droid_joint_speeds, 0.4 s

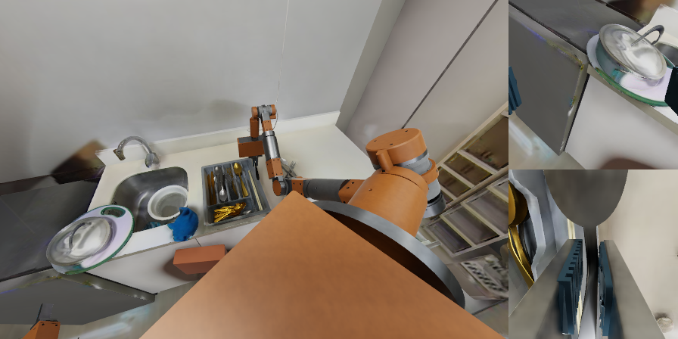R joints 136 -82 -63 -78 -17 122 1, 491 -489 111, 0 0 -100, -56 -83 0, 10. L joints -66 -94 101 -131 15 40 -24, 467 383 146, 93 -1 -36, 9 -96 27, 88. Torso joints 310. Base. Head -45 48. Camera 41 -42 755, 48 -47 -74, -71 -71 -1

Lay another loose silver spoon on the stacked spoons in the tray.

[0.30, -0.37, -0.14, 0.45, -0.20, -0.24, 0.42, 1.00, 0.00, 0.00, 0.00, 0.00, 0.00, 0.00, 0.00, 0.00, 0.000, 0.000, 0.000, 0.000, 0.00, 0.00]
